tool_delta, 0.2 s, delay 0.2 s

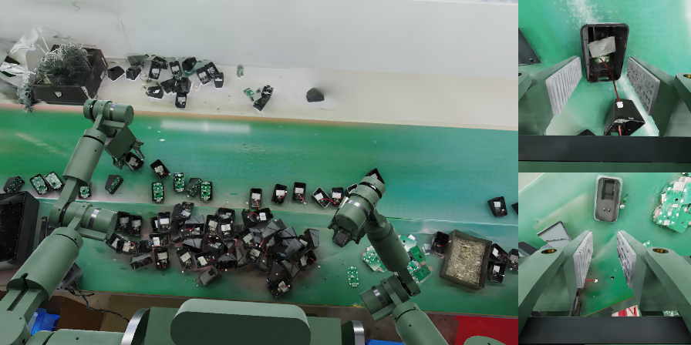R 261 1083 360, 0 100 0, 86 0 -51, 26. L -422 1156 663, 5 99 10, 55 -11 83, 50. Camera 1183, 1 88 47, 100 -1 0

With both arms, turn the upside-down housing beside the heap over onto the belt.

R558507544502498515532 L475506450494490500508
